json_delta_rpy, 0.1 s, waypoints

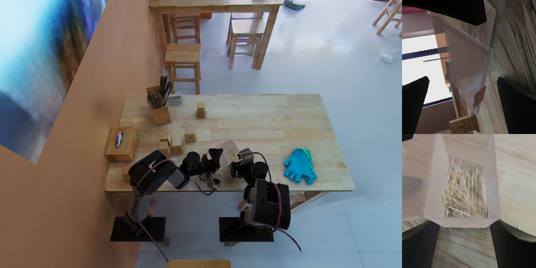R 289 -205 30, 85 38 -35, 40 -91 -1, 62. L 316 -119 51, 36 -88 -31, -13 28 -95, 87. Camera -126 -45 990, 52 1 -86, 0 -100 -1

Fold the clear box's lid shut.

{"right": {"position": {"x": 0.8, "y": -0.4, "z": -0.8}, "rotation": {"roll": -0.3, "pitch": 0.5, "yaw": -0.1}, "grip": 0.61}, "left": {"position": {"x": 7.4, "y": 0.0, "z": 27.9}, "rotation": {"roll": -1.7, "pitch": -1.0, "yaw": 1.5}}}
